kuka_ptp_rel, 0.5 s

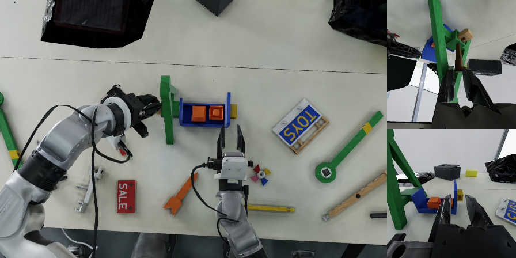R joints -7 -3 29 -4 1 0 -28, 337 -42 71, 100 6 0, 6 -100 0, 25. L joints -72 71 -57 3 99 -44 16, 366 121 119, 51 -54 -67, 67 74 -9, 13. Camera 145 19 834, 24 2 -97, 10 -100 0

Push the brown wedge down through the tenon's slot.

R: PTP_REL {A1 0.02, A2 -0.22, A3 -0.36, A4 0.18, A5 0.19, A6 -0.32, A7 0.36}
R: GRIP(26.0)
L: PTP_REL {A1 -2.14, A2 0.73, A3 -4.41, A4 0.15, A5 -2.29, A6 2.60, A7 -0.90}
L: GRIP(0.0)
